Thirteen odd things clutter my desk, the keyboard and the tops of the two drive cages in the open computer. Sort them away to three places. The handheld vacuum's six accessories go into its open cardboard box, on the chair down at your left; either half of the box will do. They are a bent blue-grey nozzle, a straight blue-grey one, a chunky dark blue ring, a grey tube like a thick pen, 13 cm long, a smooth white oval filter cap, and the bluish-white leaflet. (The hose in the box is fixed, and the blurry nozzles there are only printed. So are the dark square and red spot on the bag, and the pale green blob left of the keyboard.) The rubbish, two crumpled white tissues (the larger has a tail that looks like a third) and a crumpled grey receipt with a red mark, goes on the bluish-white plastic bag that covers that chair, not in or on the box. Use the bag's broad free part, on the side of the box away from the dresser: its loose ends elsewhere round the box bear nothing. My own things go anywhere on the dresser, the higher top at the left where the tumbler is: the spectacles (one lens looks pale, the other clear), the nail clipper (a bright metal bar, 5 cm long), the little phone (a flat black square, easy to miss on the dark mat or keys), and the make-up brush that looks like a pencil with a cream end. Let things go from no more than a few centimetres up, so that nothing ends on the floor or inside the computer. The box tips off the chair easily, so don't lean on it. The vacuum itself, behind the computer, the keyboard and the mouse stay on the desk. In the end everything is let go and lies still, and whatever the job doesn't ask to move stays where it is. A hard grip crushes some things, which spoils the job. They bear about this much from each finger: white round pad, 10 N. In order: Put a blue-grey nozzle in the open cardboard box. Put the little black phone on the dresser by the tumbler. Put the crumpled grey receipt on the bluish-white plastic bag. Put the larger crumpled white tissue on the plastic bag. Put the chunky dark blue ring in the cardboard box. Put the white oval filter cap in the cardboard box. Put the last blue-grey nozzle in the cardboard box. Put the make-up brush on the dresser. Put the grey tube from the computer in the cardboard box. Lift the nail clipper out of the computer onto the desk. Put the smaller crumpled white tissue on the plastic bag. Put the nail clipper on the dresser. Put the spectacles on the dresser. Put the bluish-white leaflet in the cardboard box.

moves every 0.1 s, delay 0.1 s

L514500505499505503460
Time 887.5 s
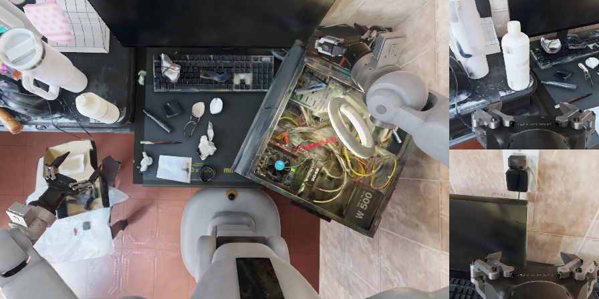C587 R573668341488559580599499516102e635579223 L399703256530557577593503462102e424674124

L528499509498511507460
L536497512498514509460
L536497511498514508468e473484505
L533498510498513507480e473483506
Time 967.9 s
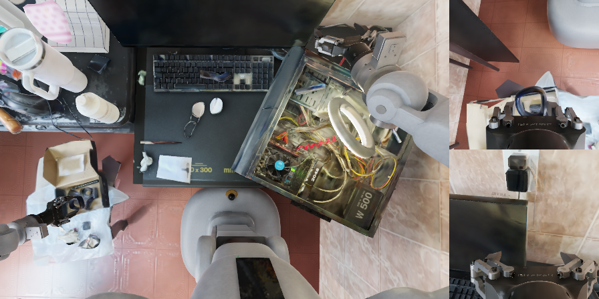C587 R573668341488559580599499516102e635579223 L360767210525594523508521403054e375610188

L481514503491505516490
L488514501490505514490
L486519498490505514490
L483524499491504515490
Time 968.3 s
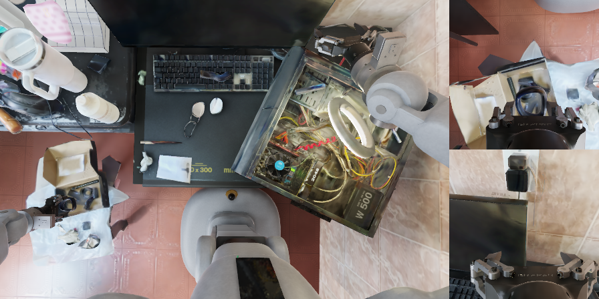C587 R573668341488559580599499516102e635579223 L349773208504600506496506400054e374614183

L484527500491503515490
L485528504492503514490
L488531506496502508490
L491534501
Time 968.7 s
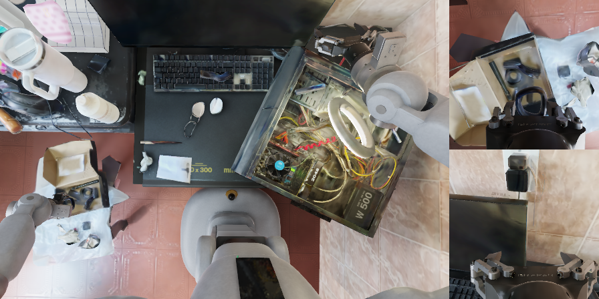C587 R573668341488559580599499516102e635579223 L342785207483598493489491401054e377634168

L491535496
L493536497
L497534498
L498528498
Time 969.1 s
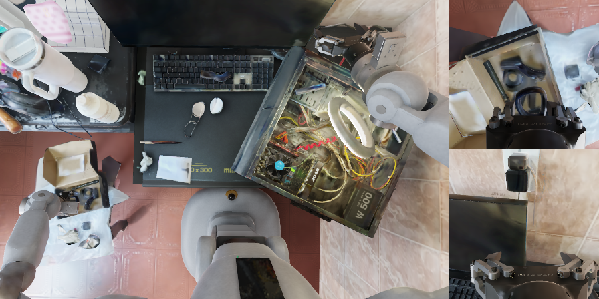C587 R573668341488559580599499516102e635579223 L340799207482598492489490401054e383651167

L498522499
L499513499
L501511499
L500512499
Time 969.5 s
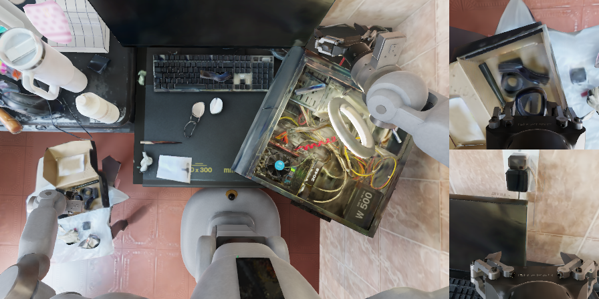C587 R573668341488559580599499516102e635579223 L339806207482598492490490401054e387659169

L503513500
L501510499
L501508500
L502508499
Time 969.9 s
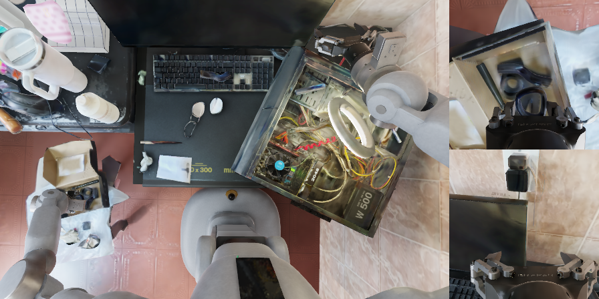C587 R573668341488559580599499516102e635579223 L339810207482598492490490401054e389663171

L503508500
L502507500
L502507500
L502505499
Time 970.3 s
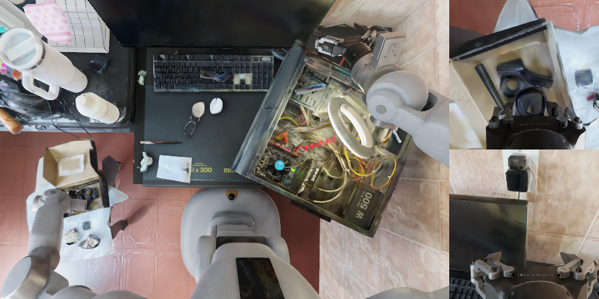C587 R573668341488559580599499516102e635579223 L339812207482598492490490401054e391665173

L503504499
L503502500
L503502501
L503502501
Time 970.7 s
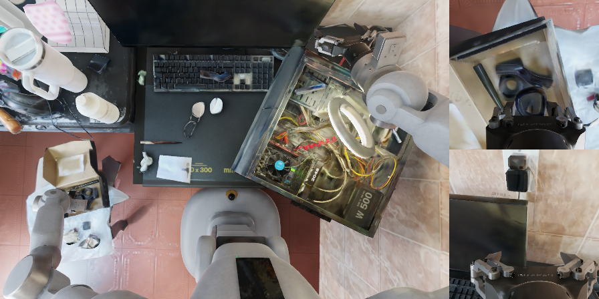C587 R573668341488559580599499516102e635579223 L338813206481598492490490401054e391666173

L504502501
L503502500
L502501500
hold
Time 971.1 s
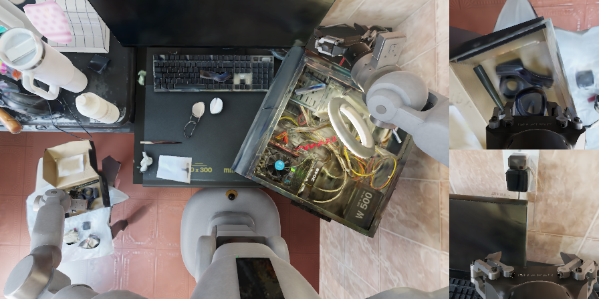C587 R573668341488559580599499516102e635579223 L339813207482598492490490401054e391666173

hold
hold
L500500500500500500516
L500499500500500500516
L500499500500500500514
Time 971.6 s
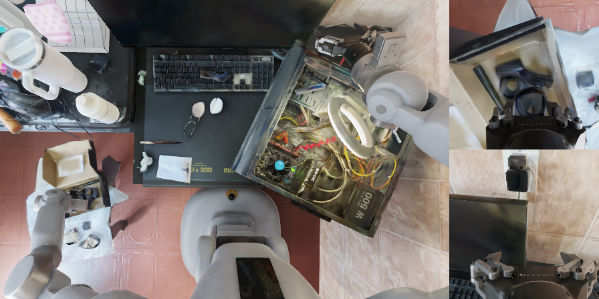C587 R573668341488559580599499516102e635579223 L339813207482598492490490401059e391666173

L499498500500500501505
L500473501
L504449502
L508438510
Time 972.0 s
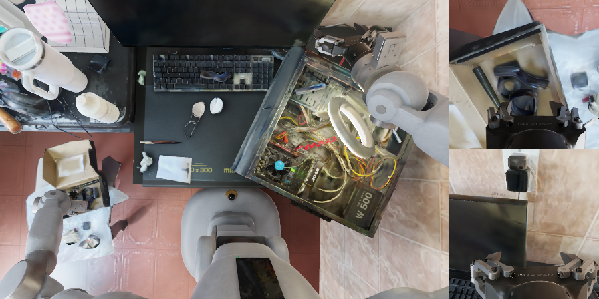C587 R573668341488559580599499516102e635579223 L339807205481598491492489401068e387660170

L522444515
L532450516500503497500
L535451520500504497500
L541457524501505497500
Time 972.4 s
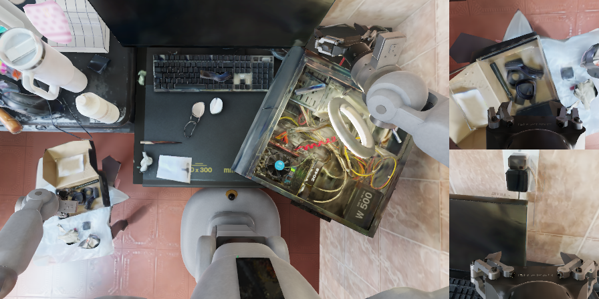C587 R573668341488559580599499516102e635579223 L345784210482598491491490401069e377634170

L544461525501505497500e494452527
L548464525500505497500e498454533
L547465526500505497500
L545464526501505497500
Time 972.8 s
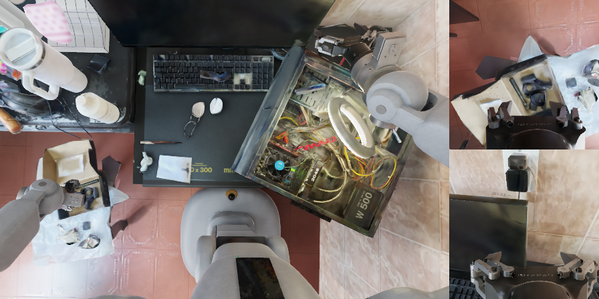C587 R573668341488559580599499516102e635579223 L362768220485599493485491402069e374614181

L545465524500505498500e509458537
L546465525500504498500e511463532
L546466526500504498500
L545465524500503498500
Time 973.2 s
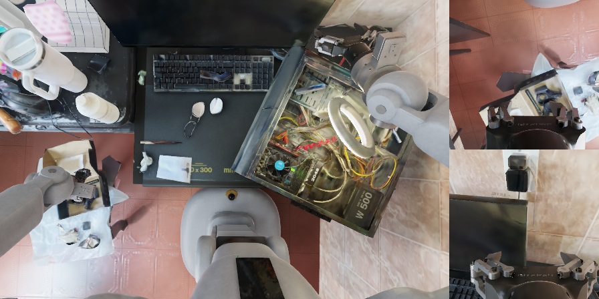C587 R573668341488559580599499516102e635579223 L379753230487599494480492402069e377599194

L545464527501503498500
L545464528501503498500
L545465527501503498500
L545466528501503499500
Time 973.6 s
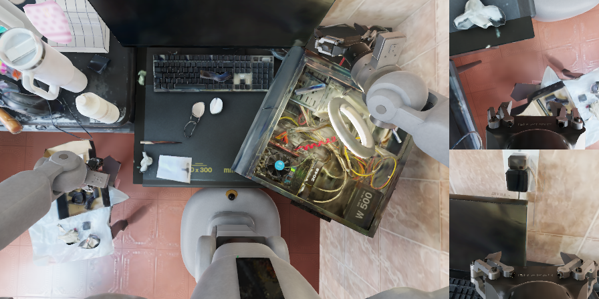C587 R573668341488559580599499516102e635579223 L396739240489599494477492403069e380591198

L545466528501503499500
L539473523501503498500
L531480519501503498500e511487517
L528484516e512488519
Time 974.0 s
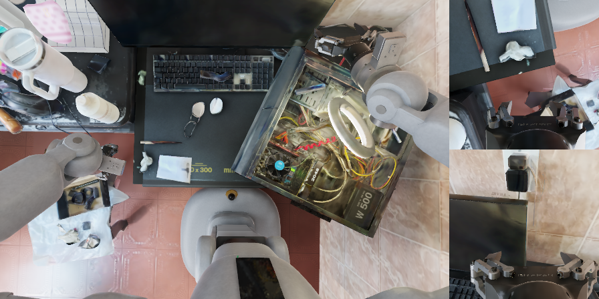C587 R573668341488559580599499516102e635579223 L412727250492600496473494404069e383587203

L528483518501502500500
L529484517500503499500
L529485517
L529487519501502499500
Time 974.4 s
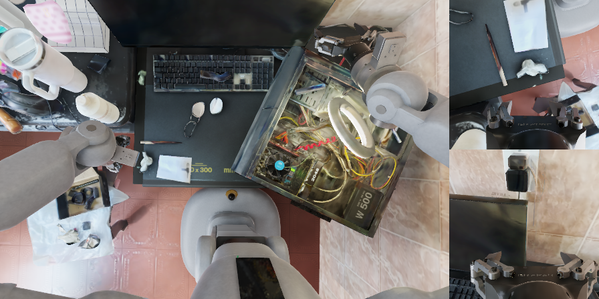C587 R573668341488559580599499516102e635579223 L424721257493600496471494405069e387583211

L529488520501502499500
L529490519500502499500
L529491520501502500500
L529493520501502500500e523491525
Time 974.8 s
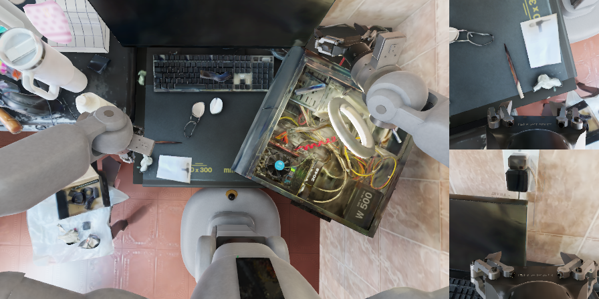C587 R573668341488559580599499516102e635579223 L434717263495600496468495405069e392581219

L530494521501503499500e524491525
L530495522501503499500
L531497521500502499500
L531499521500502499500
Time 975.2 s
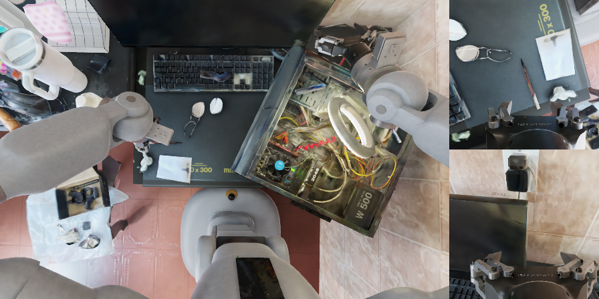C587 R573668341488559580599499516102e635579223 L448714271496600497465496407069e402578230

L530501521501502499500
L530503521501502499500
L531505521501502499500e529500522
L531506521501502499500e530501522
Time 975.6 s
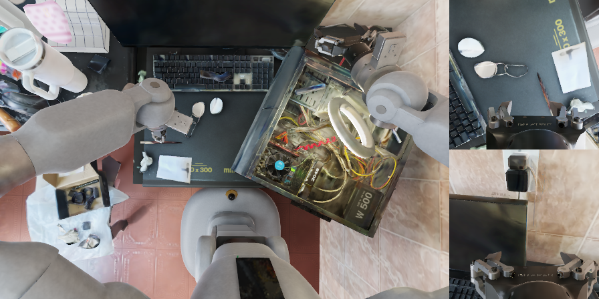C587 R573668341488559580599499516102e635579223 L459715278497600497462496407069e410579238

L530507521
L530508520500501498500
L531508521501502498500
L530508521
